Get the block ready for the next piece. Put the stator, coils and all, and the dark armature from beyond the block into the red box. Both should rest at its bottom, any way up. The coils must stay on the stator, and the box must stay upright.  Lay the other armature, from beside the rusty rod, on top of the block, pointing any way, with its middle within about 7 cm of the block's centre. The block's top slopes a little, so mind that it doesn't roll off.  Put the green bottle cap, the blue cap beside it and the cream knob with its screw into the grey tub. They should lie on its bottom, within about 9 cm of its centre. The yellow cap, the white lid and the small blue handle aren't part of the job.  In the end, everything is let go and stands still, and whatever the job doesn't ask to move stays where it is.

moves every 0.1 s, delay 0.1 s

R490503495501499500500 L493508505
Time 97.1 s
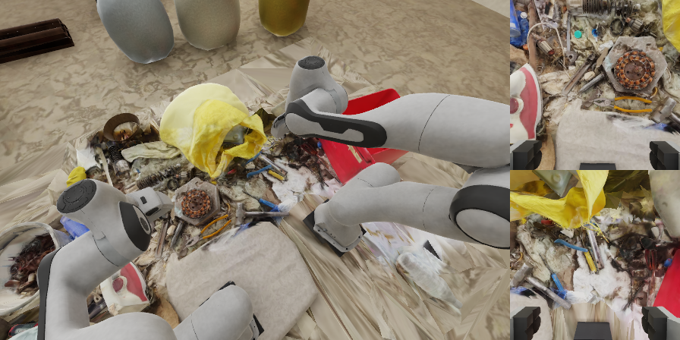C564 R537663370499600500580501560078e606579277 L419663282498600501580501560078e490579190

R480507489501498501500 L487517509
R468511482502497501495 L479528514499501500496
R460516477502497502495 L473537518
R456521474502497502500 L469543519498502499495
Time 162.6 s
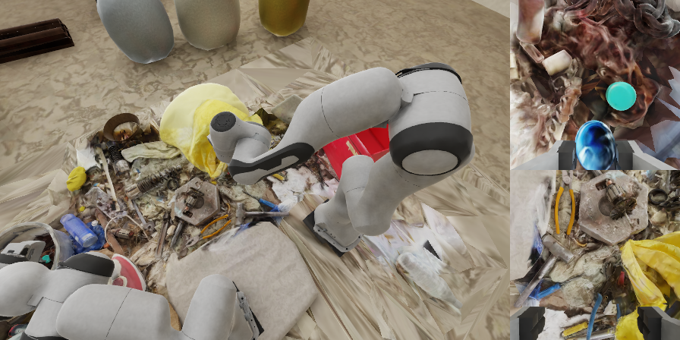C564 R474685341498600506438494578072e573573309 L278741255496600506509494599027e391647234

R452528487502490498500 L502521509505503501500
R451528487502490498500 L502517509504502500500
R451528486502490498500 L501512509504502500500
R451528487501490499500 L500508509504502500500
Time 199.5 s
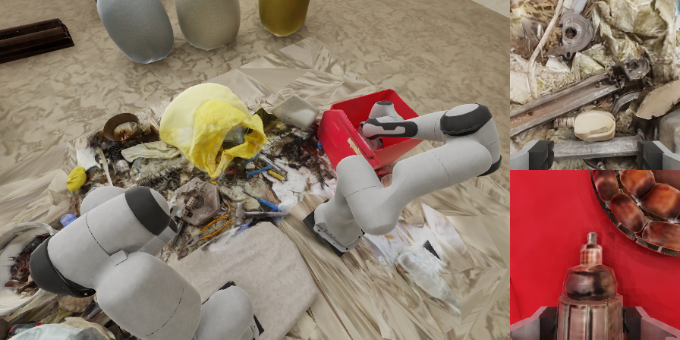C564 R660754404506594467491533594046e657625332 L399749296499600498540502592061e434599265

R499499498 L503499497
R499499498 L502499498
R499499498
hold
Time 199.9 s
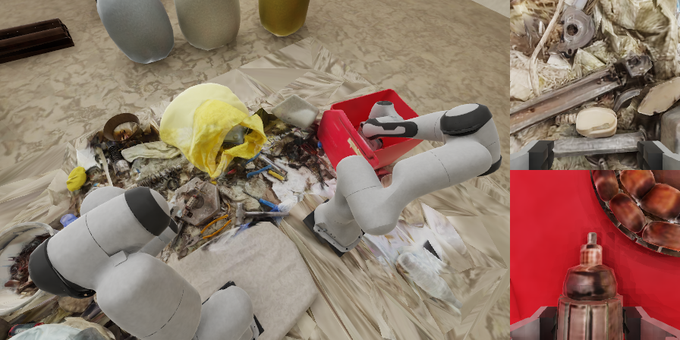C564 R660754404506594467491533594046e657625332 L399749295500600498540502592061e434599264

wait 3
L499509502
L497517503501499501500
L497524503
L496529503
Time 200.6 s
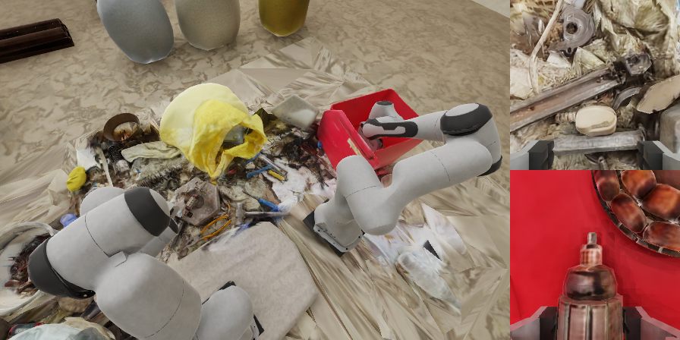C564 R660754404506594467490533594046e657625332 L400749295500600498540502592061e433599265

L495529504
L493529506
L492528507
L492526507
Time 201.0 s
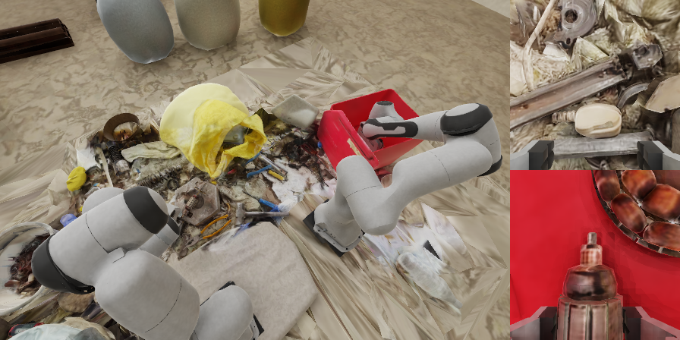C564 R660754404506594467490533594046e657625332 L401753294501600497540502592061e432602266

L492525507
L493523506
L493522506
L493521506
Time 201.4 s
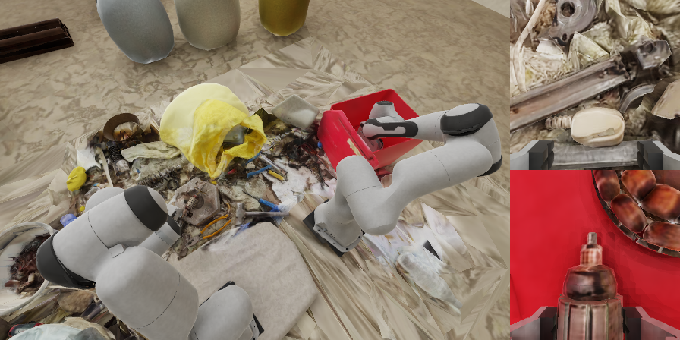C564 R660754404506594467490533594046e657625332 L400757295501600497540502592061e430605268

L493520506
L493518506
L493516506
L493515506
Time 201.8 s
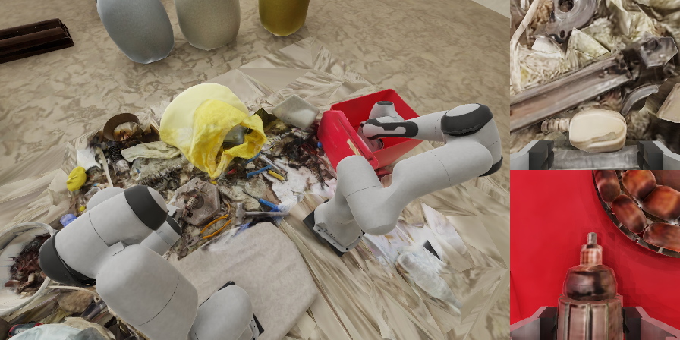C564 R660754403506594467490533594046e657625332 L400758295501600497540502592061e429607268

L493514506
L495513505
L497511503
L498507501
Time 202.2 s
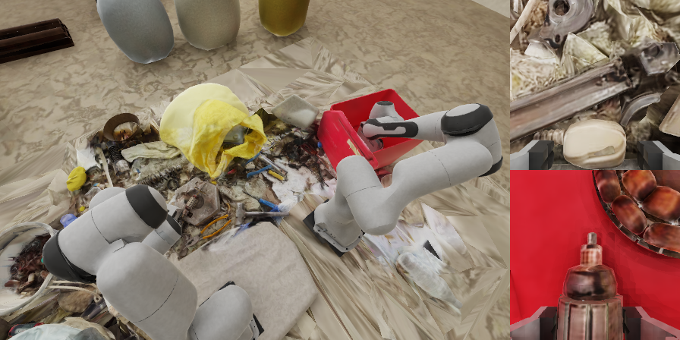C564 R660754403506594467490533594046e657625332 L399761296499600498540502592061e428609269

L499502501
hold
L500502500500500500480
L500502500500500500480
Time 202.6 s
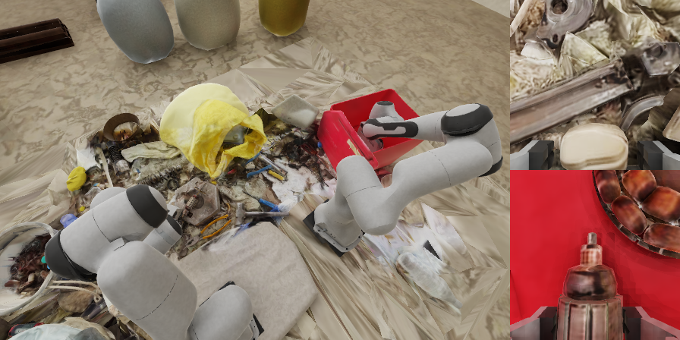C564 R660754403506594467491533594046e657625332 L398761296499600499539502592050e428610270

L501501500499500500492
L502500498
L502500498
L502500498
L502500498499500500506
L502500498
L502500498
L502500498
L502500498
L502500498
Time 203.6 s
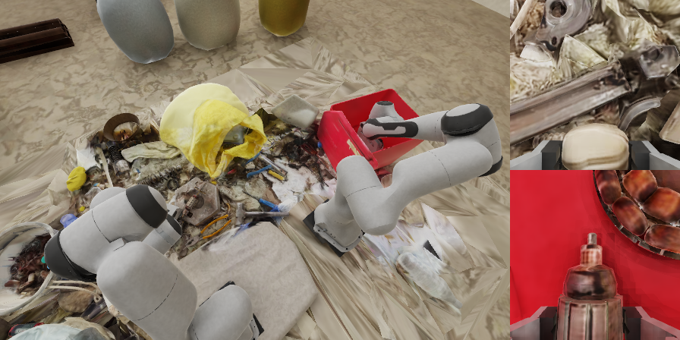C564 R660754403506594467491533594046e657625332 L398761297499600499540501592046e428609270

L501500498
L501500498
L501500498
L501500498
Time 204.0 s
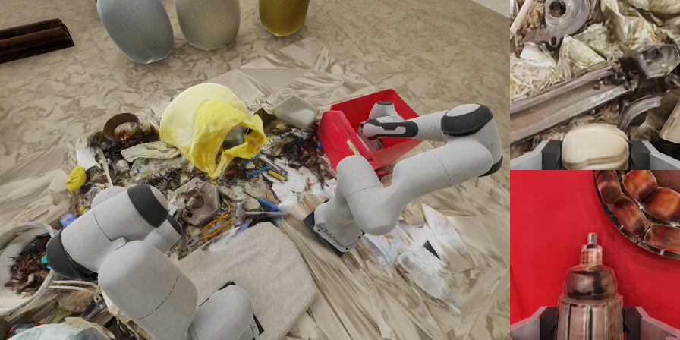C564 R660754403506594467491533594046e657625332 L398761296498600499540502592046e428609270

L501500498
L501500498
L501500498
L501500498
L501500498
R501501501499500499516 L501492498
R501501501500500499516 L501484498
R501501501500500499515 L501470498
R500501504 L500455499
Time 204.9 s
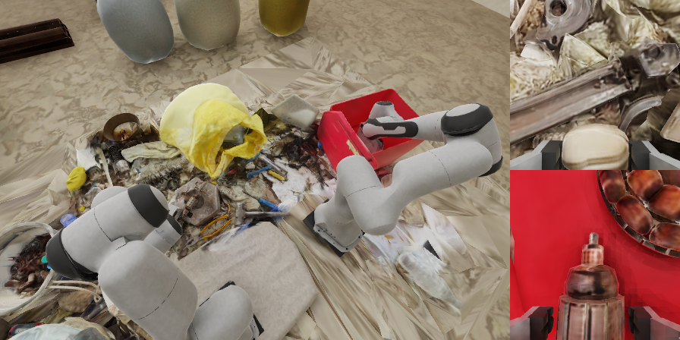C564 R660754402506594465491535593063e657625332 L399761296499600497540503592046e429608269

R500495504 L491444499
R500490505 L483438498502501501500
R500487505 L481443496
R500473504 L474450492502504502500
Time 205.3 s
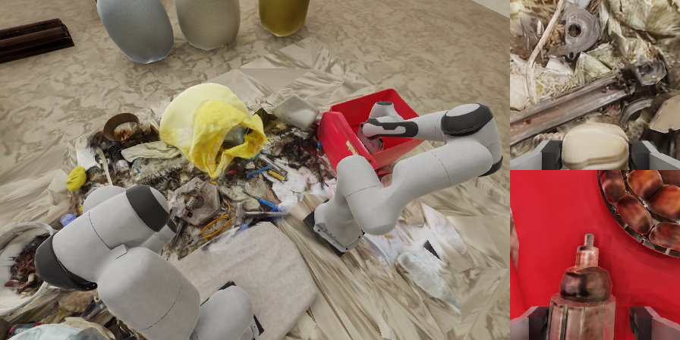C564 R660753403506594466491535593060e657624332 L395749295499600497538503593046e432601265

R500460503 L468457489501507502500
R500449501 L463463487501508503500
R501444498 L459465487501509503500
R501457495 L468472492502507502500
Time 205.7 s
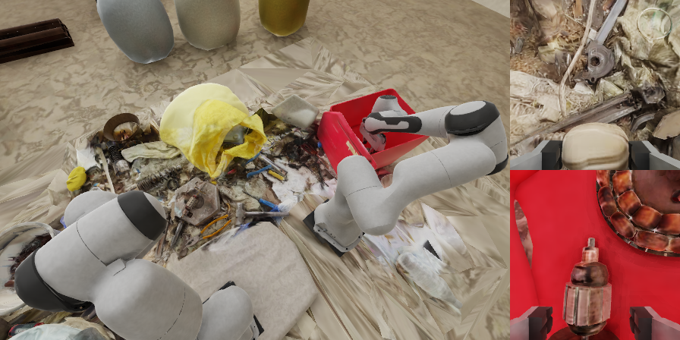C564 R660744405505594466492534594060e655620330 L387742292498600496540504592046e434595260

R501459494 L470474495502507502500
R500459494 L471475497502507502500
R499454495 L468474497501507502500
R500449496 L466473496501507502500
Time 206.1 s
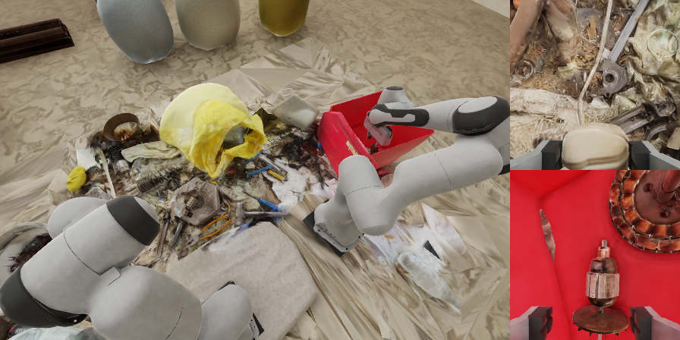C564 R660730404505594466492534594060e652611325 L379737289496600497543505590046e433593256

R501446496 L465473496501507502500
R501445496 L466473495501507502500
R501457496 L472476496501506502500
R502458496 L473475496501506502500
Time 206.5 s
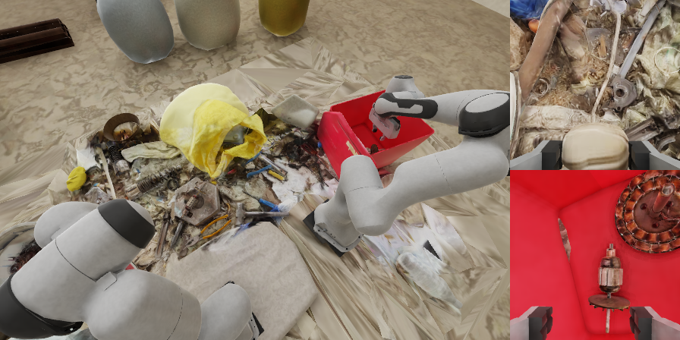C564 R660715404505594466492534594060e648603321 L371733287495600497545505589046e432592254

R502457496 L472475496501507502500
R502452496 L470473495501507502500
R502459496 L473475496501506502500
R503457496 L472475495501506502500
